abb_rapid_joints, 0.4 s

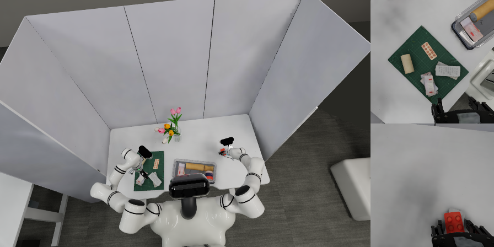R joints 36 95 -142 -35 -100 -25 174, 441 -316 17, 40 7 -92, 20 -98 1, 55. L joints -31 -84 101 103 120 108 -172, 276 280 217, -1 0 -100, -73 -68 0, 61. Camera -110 15 1469, 50 -3 -86, -11 -99 -2
T_ROB_R: MoveAbsJ [36.0,94.7,-141.7,-35.4,-99.5,-24.9,173.8], vmax, fine, tool0;
T_ROB_R: g_MoveTo 55.0;
T_ROB_L: MoveAbsJ [-31.4,-83.6,100.9,103.1,120.3,108.5,-172.3], vmax, fine, tool0;
T_ROB_L: g_MoveTo 60.8;

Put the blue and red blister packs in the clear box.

T_ROB_R: MoveAbsJ [36.2,95.9,-141.0,-33.3,-98.3,-24.5,171.5], vmax, fine, tool0;
T_ROB_R: g_MoveTo 55.2;
